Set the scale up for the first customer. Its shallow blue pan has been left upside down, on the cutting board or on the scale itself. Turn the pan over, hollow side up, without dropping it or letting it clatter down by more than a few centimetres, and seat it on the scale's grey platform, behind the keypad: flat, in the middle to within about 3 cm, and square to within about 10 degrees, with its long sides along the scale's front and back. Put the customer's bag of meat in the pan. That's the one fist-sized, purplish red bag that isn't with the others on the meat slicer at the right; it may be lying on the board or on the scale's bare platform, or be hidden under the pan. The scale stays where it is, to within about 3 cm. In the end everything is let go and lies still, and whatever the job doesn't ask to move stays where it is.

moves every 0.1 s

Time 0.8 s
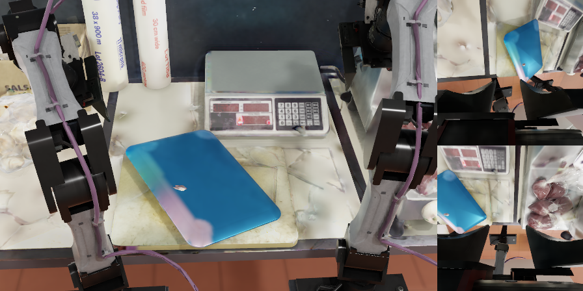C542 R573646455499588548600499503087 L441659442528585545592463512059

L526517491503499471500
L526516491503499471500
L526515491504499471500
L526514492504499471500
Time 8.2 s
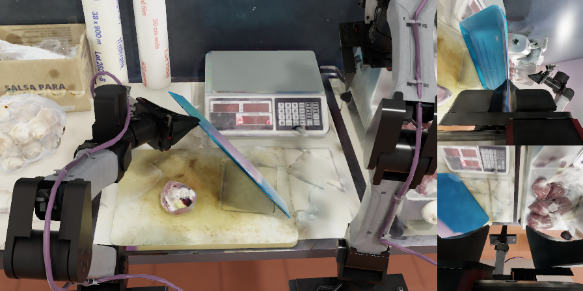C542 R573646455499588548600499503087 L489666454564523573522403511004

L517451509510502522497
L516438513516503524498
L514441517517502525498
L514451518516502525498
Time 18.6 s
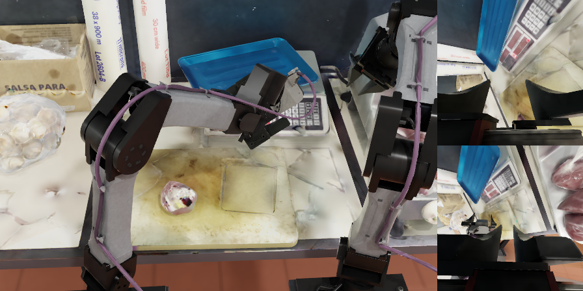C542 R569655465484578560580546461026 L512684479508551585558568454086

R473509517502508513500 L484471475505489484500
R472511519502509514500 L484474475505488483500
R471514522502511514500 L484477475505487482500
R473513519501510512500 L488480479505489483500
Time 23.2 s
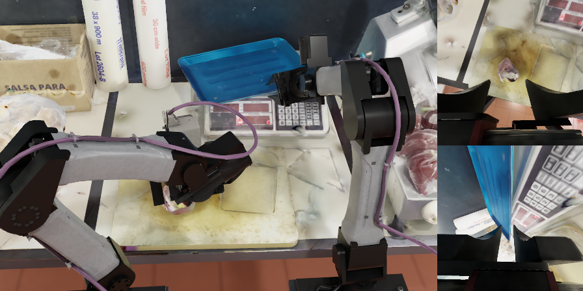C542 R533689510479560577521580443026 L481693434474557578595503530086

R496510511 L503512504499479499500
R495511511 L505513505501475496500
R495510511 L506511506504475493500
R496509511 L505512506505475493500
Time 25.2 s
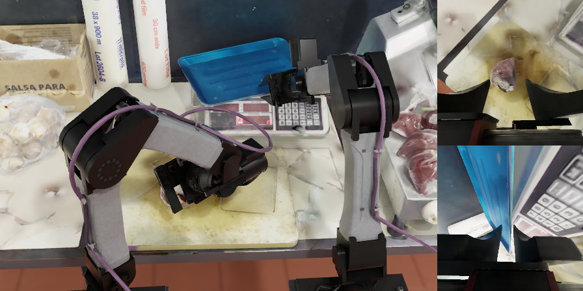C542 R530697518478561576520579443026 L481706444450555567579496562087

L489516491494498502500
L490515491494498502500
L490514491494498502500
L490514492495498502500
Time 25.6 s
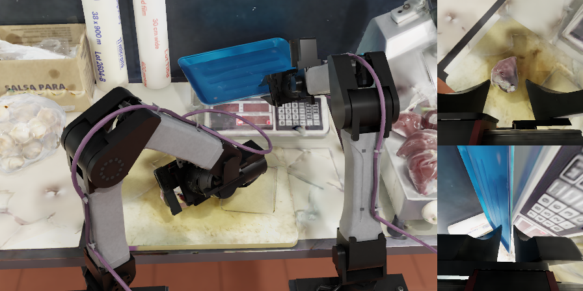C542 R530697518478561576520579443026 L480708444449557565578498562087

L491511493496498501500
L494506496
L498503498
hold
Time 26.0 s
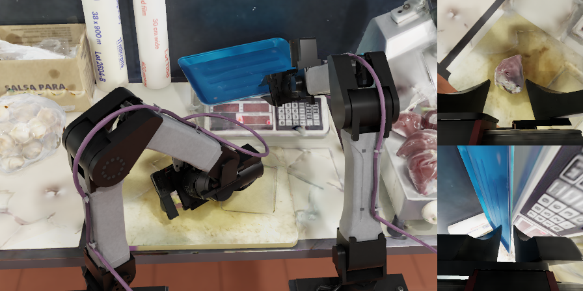C542 R530697518478561576520579443026 L478710442448558563577500563087

hold
hold
hold
R500502499500499500474 L498500503
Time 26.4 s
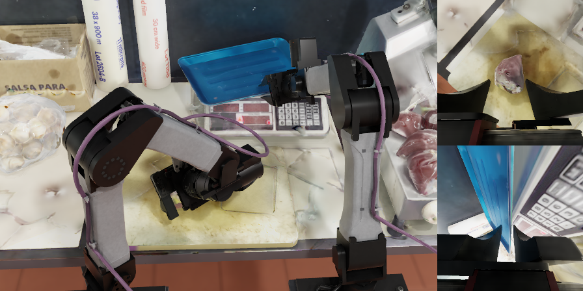C542 R530697518478561576520579443018 L478710442448558563577500564087

R501503498500499500474 L497499506
R501504497500499500490 L496499508
R501504496 L497499505
R502505496 L496499505499502502500
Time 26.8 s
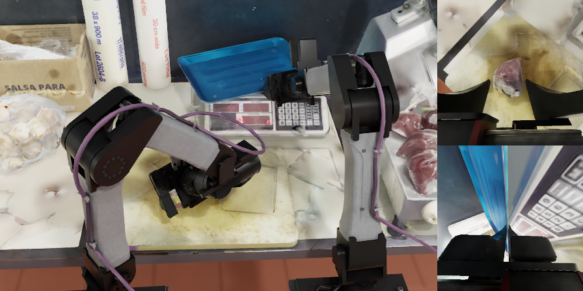C542 R529696519478560577520580443002 L477711444448558563576499565087

R502505495 L496499506
R502505495 L496498507499502502500
R502504495 L497497504499502502500
R502504495 L498497502
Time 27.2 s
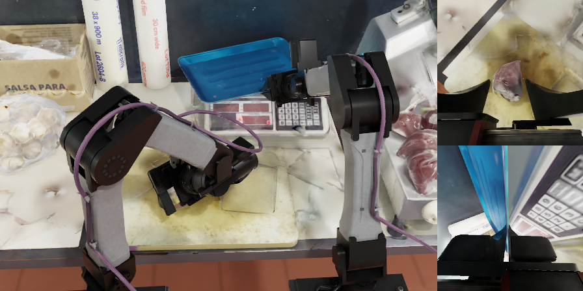C542 R529697519478560577520580444002 L476711446448558563577500564087

R502504495 L499497501
R502504496 L500497501
R501504496 L500497501
R501503496 L500497501
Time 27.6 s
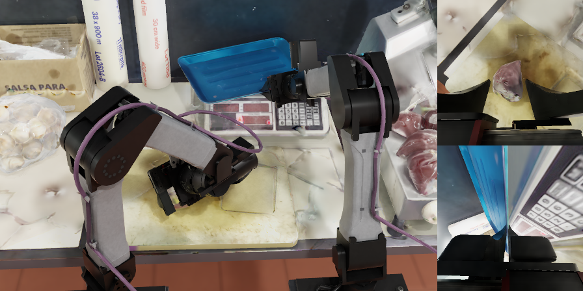C542 R529697519477559577520580444002 L476711446448558562577501564087

R500503496 L500497501
R500503496 L500497502
R500502496 L500497502
R500502497 L500497501
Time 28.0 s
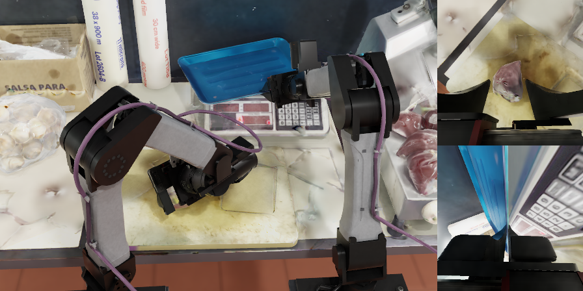C542 R529697518477560577520580444002 L476711446448558563578501563087

R499502498 L501497501
R499502498
hold
hold
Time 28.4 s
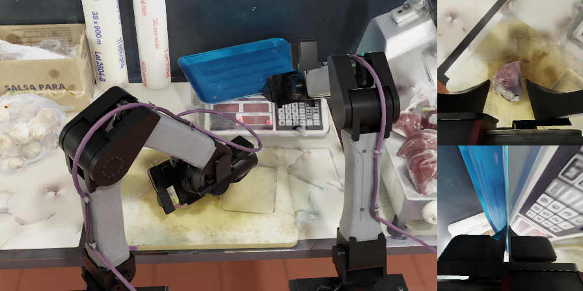C542 R530697518477560577520580444002 L476710446448558563578501563087

R500499499502500500498 L500499500500500500460
R500496500504500501498 L500499500500500500460
R500495500505500502498 L500499500500500500460
R499491502507501503498 L501500501500500500460
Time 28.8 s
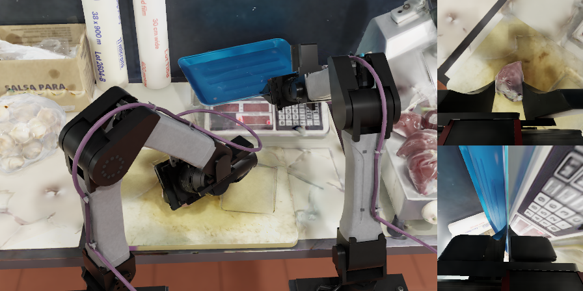C542 R530697517477558578520582446002 L476710446448558563578501563053

R500488503507504503498 L501500501500500500460
R500486505506508502498 L501500501500500500460
R503486508505513502498 L501488501500500500460
R504485511505517502498 L501477501
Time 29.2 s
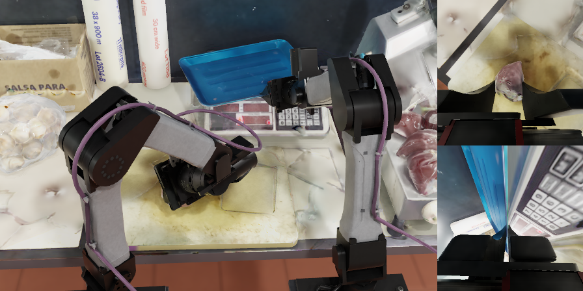C542 R529697516479556580518583447002 L475710445447559561578504563053

R505486515505521502498 L503466503
R506487517505523502498 L507458508505500496490
R508487518505523502498 L509456518506504497490
R510488519505521502498 L511456525506509498490
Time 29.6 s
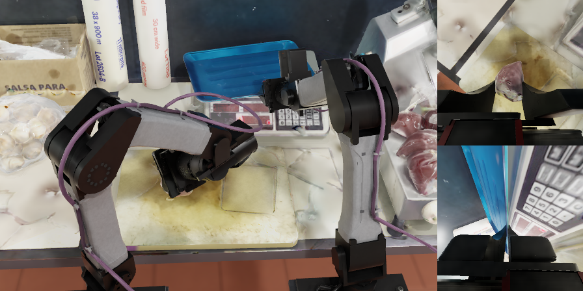C542 R528697517490556582512583445002 L476700446450559563579501562053

R510489519505519502498 L509456528505513500490
R510491519504518502498 L510457530504516502490
R511493520503517502498 L510457532503517504490
R511494520503516502498 L509464528501516505490
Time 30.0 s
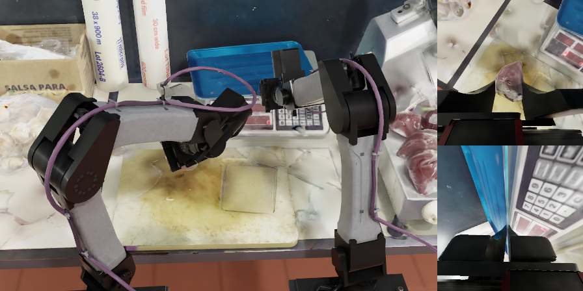C542 R528697517497557582508582444002 L479689455460557572586497551053

R511495520503514502498 L510468531501516505490
R510497518503512502498 L512471536502517504490
R511498518502511502498 L513472537502517503490
R511500517502511502498 L514478539501518504490
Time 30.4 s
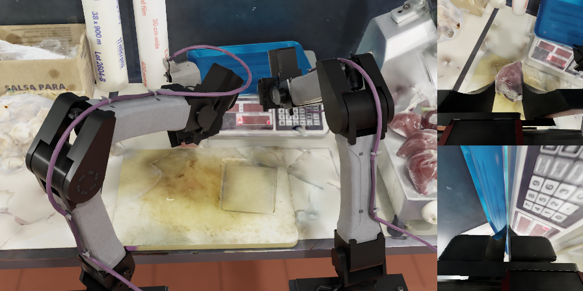C542 R527697518498557582507582443002 L482682466470554578592496538053

R511500517502511502498 L516484542501518504490
R511501517502511502498 L519488545501518503490
R512501517502511502498 L515491531500514503490
R512501516502510502498 L517490532501515502490
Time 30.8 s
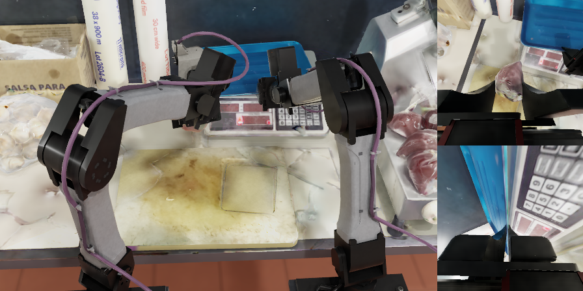C542 R527697518499558582507582443002 L485681477480554582597499525053

R511501516502510501498 L519487538502515501490
R511501516502510501498 L521485546503516500490
R511501516502510502498 L521485547503517500490
R511501512502509501498 L522485547504518499490
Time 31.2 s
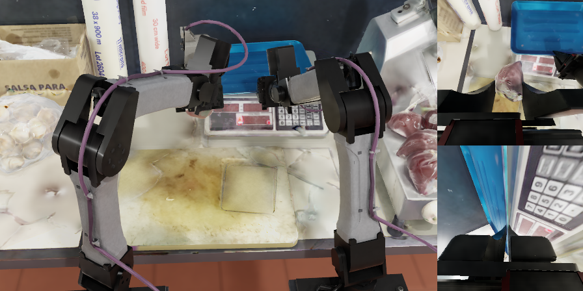C542 R527697520500557582505582443002 L488679489489553584599500513053

R511501510502508501498 L523485547504518499490
R510501508502507501498 L524484547504519499490
R510502506501506501498 L525483548504519499490
R509502505501505501498 L525482547505519499490
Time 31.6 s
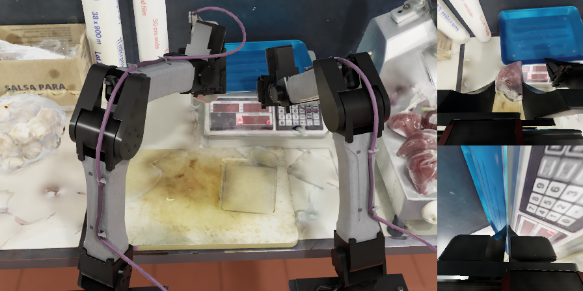C542 R528697521502557582504582443002 L492678503501553585600500499053

R509501505501505501498 L525482547506519498490
R509502505501505501498 L525482547506520498490
R509502504501505501498 L524482545506519498490
R509502504501505501498 L521484533505515498490
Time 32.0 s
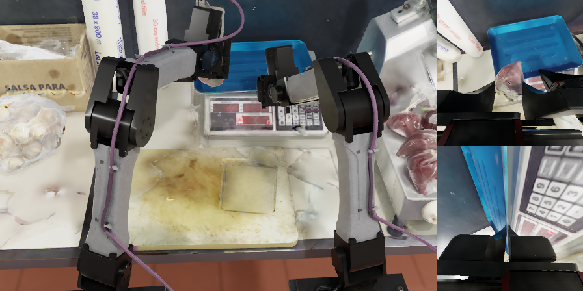C542 R528697521502557582504582443002 L496677517513550585599500485053

R509502504501504501498 L519485526504514498490
R509502504501504501498 L518486523504513498490
R509502504501504501498 L517485524504512498490
R509502504501504501498 L514487521504510498490
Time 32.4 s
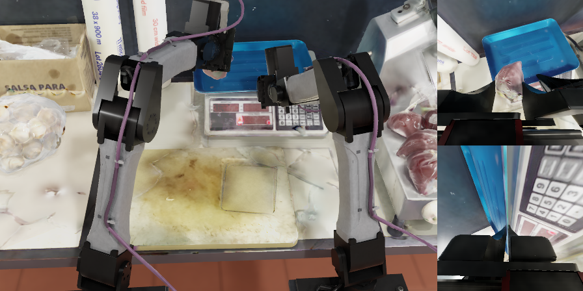C542 R528697521502557582503582443002 L499676523520550584597500476053

R509502504501504501498 L513487519504509498490
R509502504501504500498 L512487516504508498490
R509502504501504501498 L512487515504508498490
R509502504501504501498 L511487515504508498490
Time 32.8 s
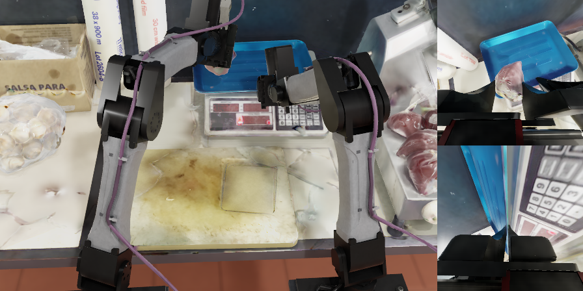C542 R528697521502557582503582443002 L501676527524550583596501472053

R509502504501504500498 L511487515504507497490
R509502504500504501498 L510488514503507497490
R509502504501504501498 L510488510503506497490
R509501504501504501498 L509488508504505498490
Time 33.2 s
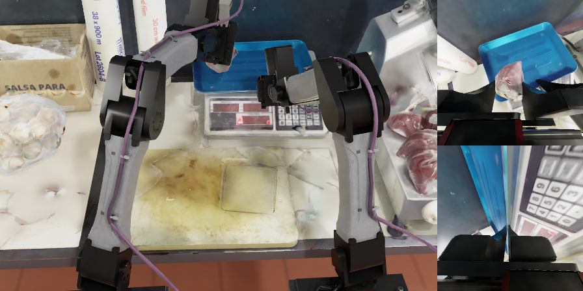C542 R528697521502557582503582443002 L501675529526550583595500470053

R509502504501504500498 L509488506504505498490
R509502504501504501498 L508488506504504498490
R509502503500504501498 L508488506504504497490
R508502503500504500498 L509488506504504497490
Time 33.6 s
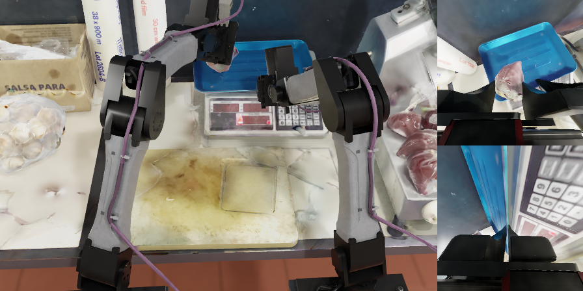C542 R528697521503556583503583444002 L502675529528549583595500468053

R508502503500504500498 L507489506503503498490
R508502503500503500498 L505492504502502498490
R508502502500503500498 L502496502
R508502502500503500498
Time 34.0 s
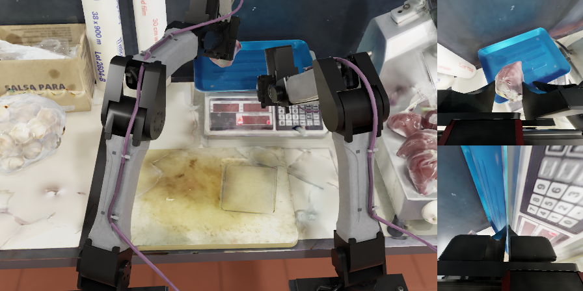C542 R528697521503556583503583444002 L504672530531547583594499466053

R508502502
R508502502
R508502502
R508502502
R508502502
R508502502
R508502502
R509497502502503500498 L507506508
R510491502504503500498 L514511516500501500490
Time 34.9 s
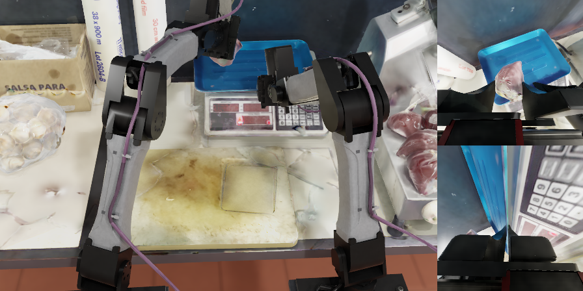C542 R528697521503556583502583444002 L504672533531545584594499466053

R514491503504503500498 L520518520
R517490502504503500498 L523522519
R517490502503503500498 L522522516
R516491501503502500498 L523519514
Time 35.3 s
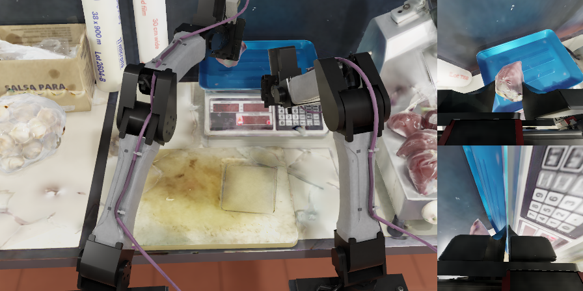C542 R531697522505555583501584445002 L508680541531546583594499465053

R512491501503501500498 L520510506
R509492500 L516509504
R507494499502500500498 L512509503500500500490
R506494499 L510510503
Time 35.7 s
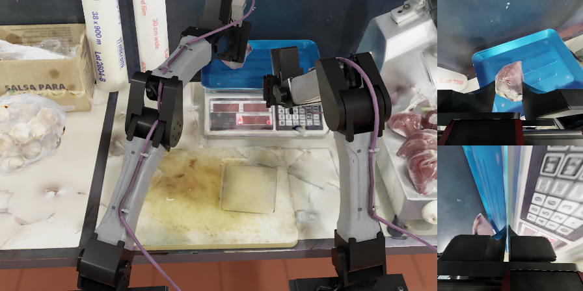C542 R532697523506555584500584445002 L511683544532546583593499464053

R506495499501500500498 L509513501
R506496499500500499498 L509512501
R507497499 L509509501
R507496500 L509505500
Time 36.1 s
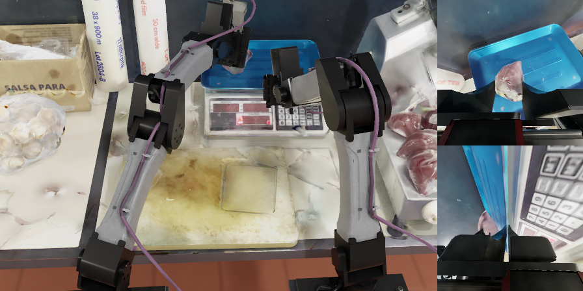C542 R532697523506555584500584445002 L512688545532547582593499464053

R506497499499500500498 L508504499
R506498499 L508505498
R506498500498500500498 L508508497
R506499500 L507512494
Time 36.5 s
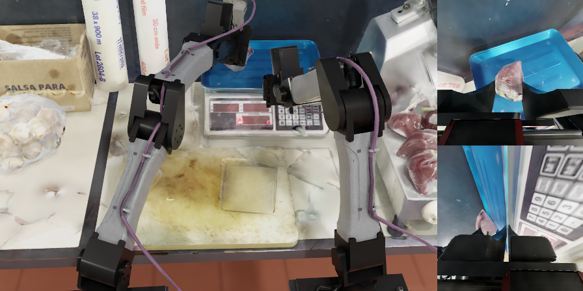C542 R532697523506555583500583445002 L512686547533544584593499464053

R506499500 L506514493497500502490
R506499500 L506514492496500502490
R506499500 L506511493497500501490
R506499500 L506511493497500501490
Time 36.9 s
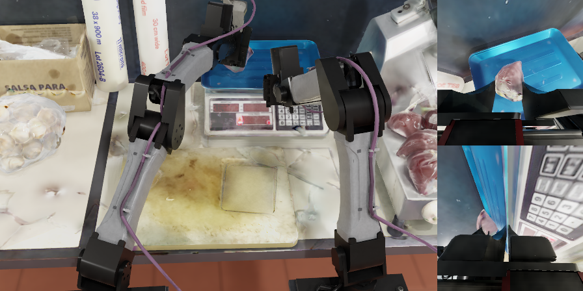C542 R532697523506555583500583445002 L512687546532544584593499464053

R506499500 L506511492497500502490
R506499500 L506507493
R506499500 L504501495
R506499500 L502499497
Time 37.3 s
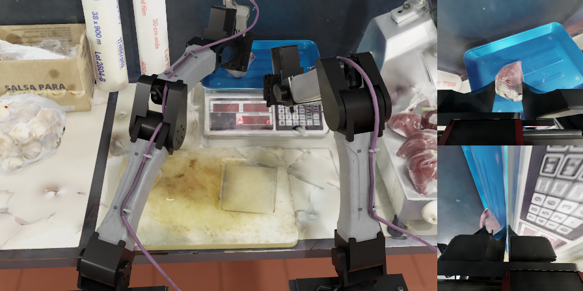C542 R532697523505556583500583444002 L513690545532546583593500464053

R505499500 L501499497
R505499500 L501499497
R505499500 L501499498
R506499500 L501499498
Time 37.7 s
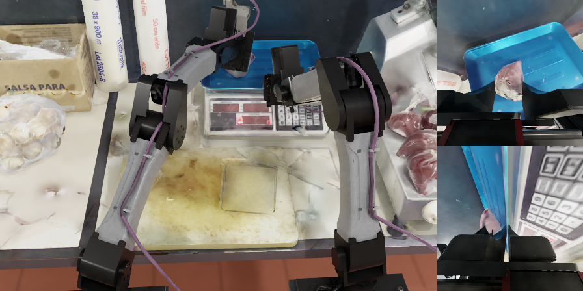C542 R532697523505556583500583444002 L514690545531546583594500465053

R505499500
R505499500
R505499500
R506499500
R506499500
R506499500
R506499500
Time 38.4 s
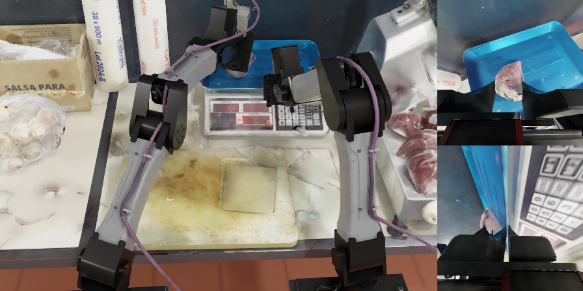C542 R532697523505556583500583444002 L514690545532547583593500464053

R503498500499501499514 L500499500500500499536
R500496500499501499513 L499499500500500499536
R499494498500500499510 L499498501500500500529
R489487497502497499500 L498499502
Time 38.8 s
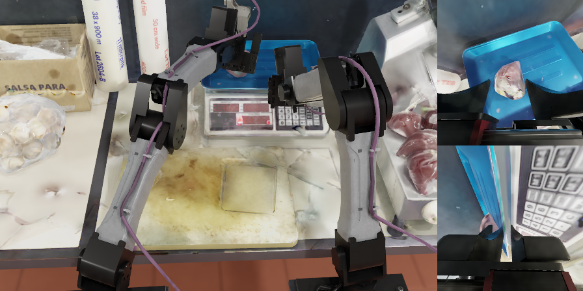C542 R536699522509558581497581442014 L514690544531547582593500464087

R487481487502495499500 L495491494
R486475479502495499500 L492482486
R486467470502495498500 L488473477
R486461465503494498500 L488465475
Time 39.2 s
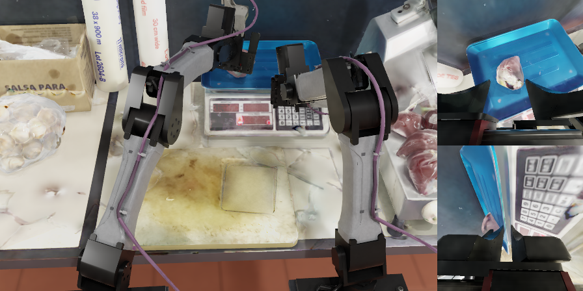C542 R538696518511560579495580440015 L512685538531548582593500464087

R488450465504494499500 L488461475
R488440466505493499500 L488462476
R489429468506492500500 L488463474
R490424468508492501500 L487464473
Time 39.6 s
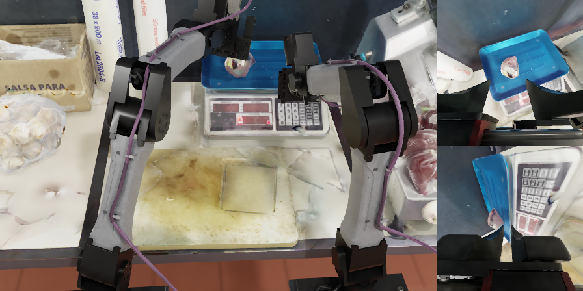C542 R541684507513563577496578437015 L508669529532546583593499464087

R487440479508492501500 L491479483
R483456491508491501500 L495493493
R481471497507491500500 L498510499
R480476497506491500500 L498520501496500502500
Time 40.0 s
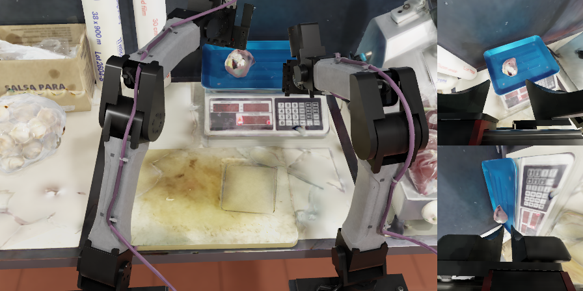C542 R541677504513561578495579439015 L507661526532543584593499464087

R480475497506491500500 L498519501496500502500
R480475497506491500500 L499518501497500501500
R483476498506492501500 L499516502497500501500
R486479499505494501500 L499513502
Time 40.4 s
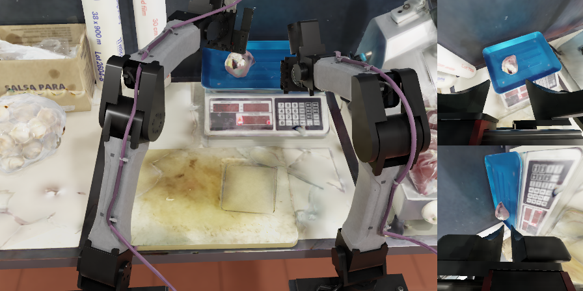C542 R539673503509559580498581441015 L507663525532545583593499464087

R491487499503496501500 L499507503
R495495500 L499507503
R498500500 L500507503
L501506502
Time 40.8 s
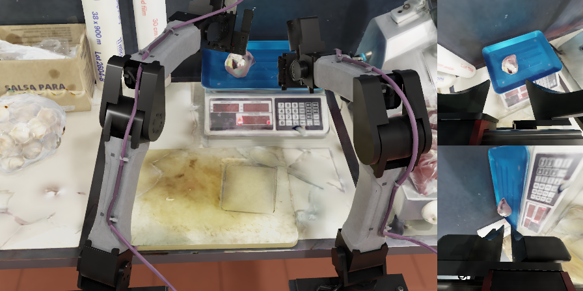C542 R537671503507557582500582442015 L507665526532546583593500464087

L501503502
hold
L500497501
L501496500
L501496500
L500496500
L500496501
L500497500
L500496501
L500497500
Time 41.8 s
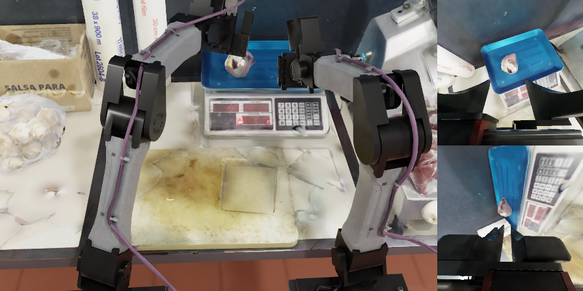C542 R537671503507557582499582443015 L507666526532547582593499464087

L500497500
hold
L500498500
L500498500
